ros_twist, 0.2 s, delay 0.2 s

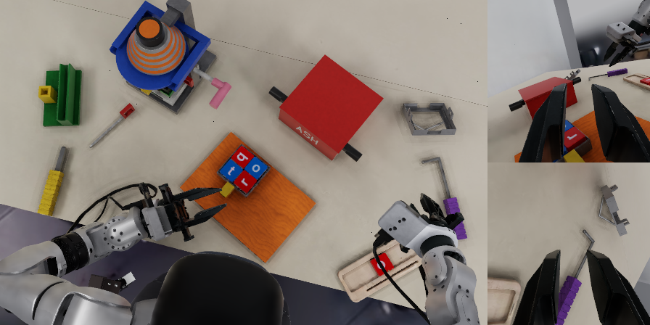R 274 -285 76, 73 13 -67, 66 -37 65, 23. L 205 41 117, 46 -85 25, -82 -51 -26, 21. Camera 85 -28 911, 23 5 -97, 21 -98 0

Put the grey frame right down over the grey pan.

right_twist: {linear: {x: 0.111, y: -0.010, z: 0.010}, angular: {x: -0.61, y: -0.34, z: 0.22}}
right_gripper: {position: 0.022}
left_twist: {linear: {x: 0.000, y: 0.000, z: 0.000}, angular: {x: 0.00, y: 0.00, z: 0.00}}
left_gripper: {position: 0.021}
